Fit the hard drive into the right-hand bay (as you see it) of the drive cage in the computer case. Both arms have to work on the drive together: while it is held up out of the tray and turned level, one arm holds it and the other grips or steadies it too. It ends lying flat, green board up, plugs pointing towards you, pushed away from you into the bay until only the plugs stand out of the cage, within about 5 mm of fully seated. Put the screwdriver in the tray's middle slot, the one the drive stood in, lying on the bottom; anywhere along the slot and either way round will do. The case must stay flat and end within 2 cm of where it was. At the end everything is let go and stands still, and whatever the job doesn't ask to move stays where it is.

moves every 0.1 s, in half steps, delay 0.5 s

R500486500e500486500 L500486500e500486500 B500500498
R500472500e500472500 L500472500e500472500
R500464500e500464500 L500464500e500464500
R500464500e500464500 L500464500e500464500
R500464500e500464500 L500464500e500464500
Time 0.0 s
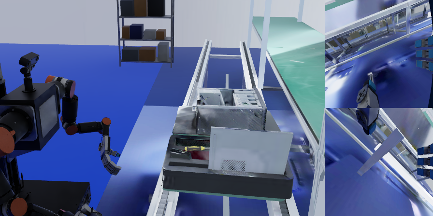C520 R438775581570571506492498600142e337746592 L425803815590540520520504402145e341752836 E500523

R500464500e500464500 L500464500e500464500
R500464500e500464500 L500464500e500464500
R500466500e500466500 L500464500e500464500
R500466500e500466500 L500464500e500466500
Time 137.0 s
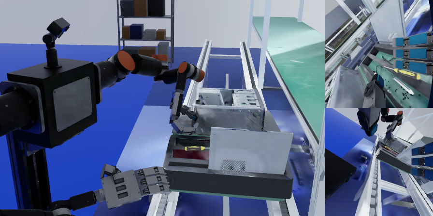C520 R475679540502562578404480518123e372666456 L543678672594533498485537409042e500638751 E526543

L494518490498490506500
L494518490498490506500
L494516490498490506500e500496498
L494514490498492506500e502494500
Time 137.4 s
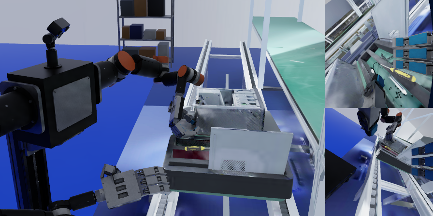C520 R475679540502562578404480519123e372666456 L541682670593538504490535407042e500640750 E526543

L496512494500494504500
L496510494500496502500
L496508494498494502500
L496510494498494504500
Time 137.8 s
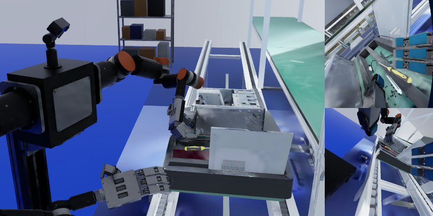C520 R475679540502562578404480519123e372666456 L540686668590542512497533406042e500641749 E526543

L498510496500496504500
L498508496500496502500
L498508496498496502500e500490502
L496508496498496502500e500490504
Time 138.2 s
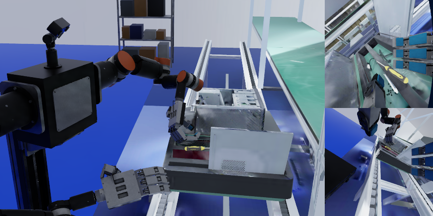C520 R475679540502562578404480519123e372666456 L539688667588544515500532405042e500641749 E526543

L498504498500496502500
L498504496
L498504496500498502500
L498504498
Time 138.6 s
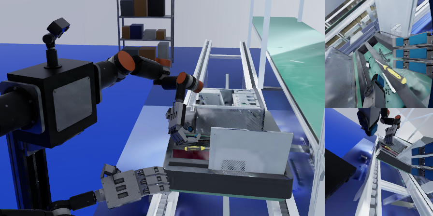C520 R475679540502562578404480519123e372666456 L539690666587546517502531405042e500642748 E526543

L500504498500498502500
L498504498
L498504496498498500500e500488504
L498504498498496502500e500486504
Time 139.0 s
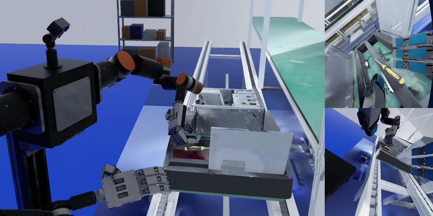C520 R475679540502562578404480518123e372666456 L538691665586548519504531405042e500642748 E526543

L498504500
L500504498
L500504498500498502500
L498504498
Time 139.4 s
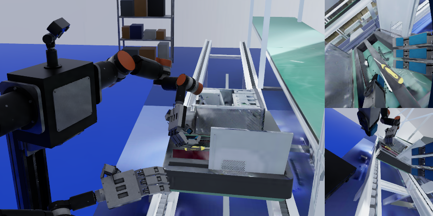C520 R475679540502562578404480518123e372666456 L538692664585549520505530405042e500642748 E526543

L498504496500498500500
L498502498
Le502490502
Le502490502
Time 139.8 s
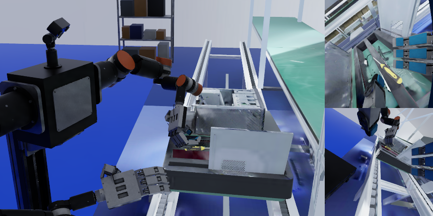C520 R475679540502562578404480518123e372666456 L538693664584550522507531405042e500641748 E526543

hold
hold
hold
hold
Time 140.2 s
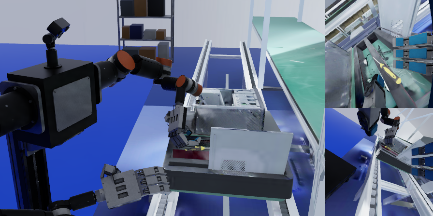C520 R475679540502562578404480518123e372666456 L538693664584550523508530405042e500641748 E526543

L500502500
L500504500
L500506500
L500506498
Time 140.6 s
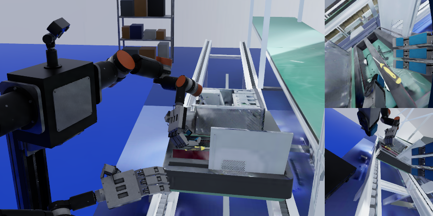C520 R475679540502562578404480518123e372666456 L538693664584550523508531405042e500640748 E526543

L500504498
L500504500
L500506500
L500506500e500488504
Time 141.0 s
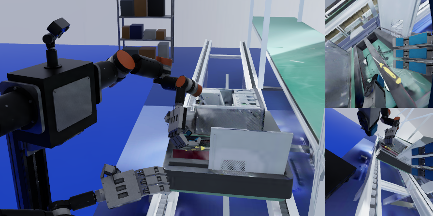C520 R475679540502562578404480518123e372666456 L538694664584550523508531405042e500640748 E526543

L500506500e500488506
L500504500
L500504500
L500504500
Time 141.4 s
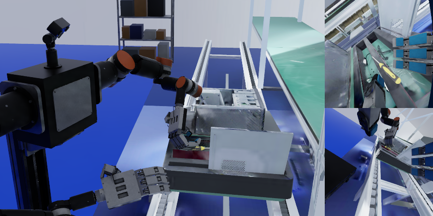C520 R475679540502562578404480518123e372666456 L538695664584550523508531405042e500640748 E526543

L500506500498502500500
L500506498
L498506500
hold
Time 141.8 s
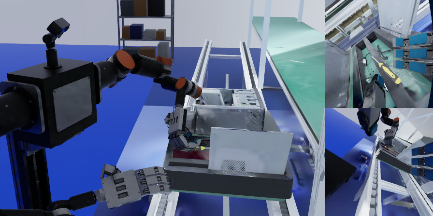C520 R475679540502562578404480518123e372666456 L538696664584550523508531405042e500639749 E526543

L500504500500500500496e502488502
L500504500e502488502
L500504500
L500504500
